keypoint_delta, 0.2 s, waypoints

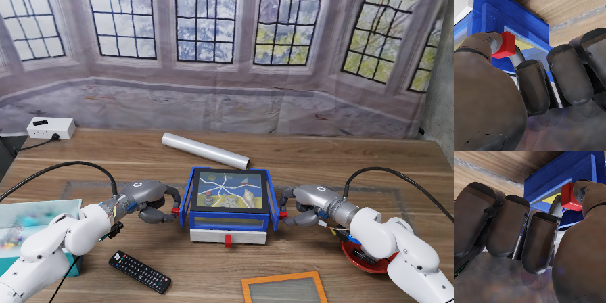R 169 806 610, -44 89 12, 4 15 -99, 12, tips -43 -150 233, -41 -170 232, -17 -140 136, 2 -141 135, 18 -144 125. L -110 805 616, 44 89 12, 5 -16 99, 12, tips -55 154 224, -55 174 224, -28 144 137, -6 148 132, 11 152 128. Camera 918, 2 69 72, 100 -3 0

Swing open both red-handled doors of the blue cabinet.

R520499513500503482503501499t500500500i500500500 L478499515502501484499499501t500500500i500500500m500500500l500500500
